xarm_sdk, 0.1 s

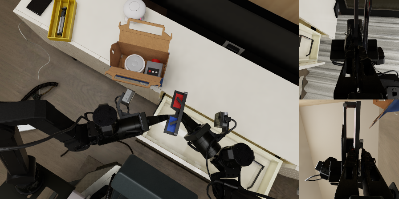R 383 4 237, 33 94 4, -12 8 -99, 10. L 352 31 246, 70 -69 -17, 12 -12 99, 5. Camera 277 43 869, 15 9 -98, 51 -86 0
right.set_servo_cartesian([383.1, 3.7, 237.1, -87.7, 7.9, -18.9])
right.set_gripper_position(88)
left.set_servo_cartesian([352.1, 31.2, 245.7, 99.7, -0.1, 45.2])
left.set_gripper_position(39)

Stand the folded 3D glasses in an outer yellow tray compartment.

right.set_servo_cartesian([380.2, -5.7, 237.9, -87.3, 7.5, -18.9])
right.set_gripper_position(78)
left.set_servo_cartesian([351.1, 30.5, 246.0, 99.6, -0.2, 45.0])
left.set_gripper_position(0)
